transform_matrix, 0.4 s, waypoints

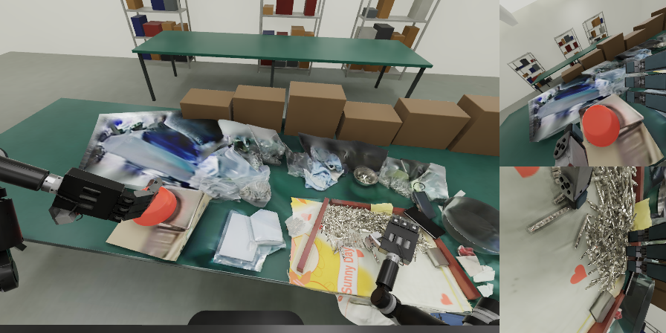R 494 -587 27, 10 -14 -98, -25 96 -16, 114, tips -114 -42 143, -162 -174 129, -137 -196 130, -109 -214 123. L 477 410 384, 90 29 -33, 30 -95 -2, 114, tips -112 41 144, -161 174 130, -136 197 129, -109 215 122. Base. Camera 42 0 908, 72 -1 -70, 0 -100 1
right matrix: -0.963 -0.247 0.104 0.494 -0.260 0.956 -0.139 -0.587 -0.065 -0.161 -0.985 0.027; gripper: 0.114; thumb: -0.114 -0.042 0.143; index: -0.162 -0.174 0.129; middle: -0.137 -0.196 0.130; ring: -0.109 -0.214 0.123
left matrix: 0.325 0.302 0.896 0.477 0.080 -0.953 0.293 0.410 0.942 -0.023 -0.334 0.384; gripper: 0.114; thumb: -0.112 0.041 0.144; index: -0.161 0.174 0.130; middle: -0.136 0.197 0.129; ring: -0.109 0.215 0.122
base: 0.000 0.000 0.000

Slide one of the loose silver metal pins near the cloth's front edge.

right matrix: -0.965 -0.240 0.102 0.491 -0.253 0.957 -0.141 -0.589 -0.064 -0.162 -0.985 0.027; thumb: -0.113 -0.042 0.144; middle: -0.136 -0.195 0.131
left matrix: 0.327 0.309 0.893 0.477 0.083 -0.951 0.299 0.410 0.942 -0.023 -0.336 0.385; index: -0.160 0.174 0.130; middle: -0.135 0.196 0.130
